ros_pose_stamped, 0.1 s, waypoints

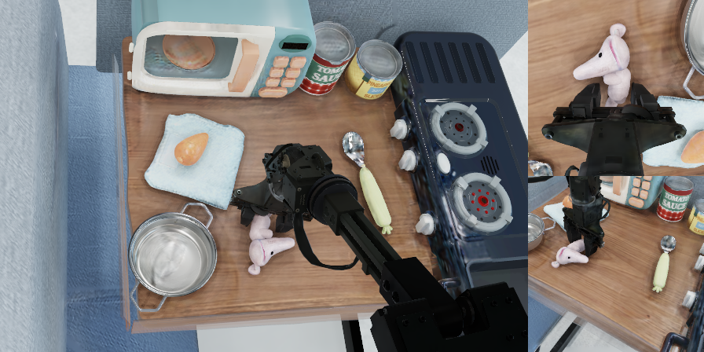R 276 59 17, 1 0 -100, 17 99 0, 34. Camera -19 246 740, 43 -23 -87, -5 -97 23
pose: {position: {x: 0.2757, y: 0.0587, z: 0.0166}, orientation: {x: 0.085, y: 0.996, z: 0.001, w: 0.005}}
gripper: {position: 0.0341}

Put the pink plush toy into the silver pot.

pose: {position: {x: 0.2757, y: 0.0587, z: 0.0166}, orientation: {x: 0.083, y: 0.997, z: 0.004, w: 0.006}}
gripper: {position: 0.0213}
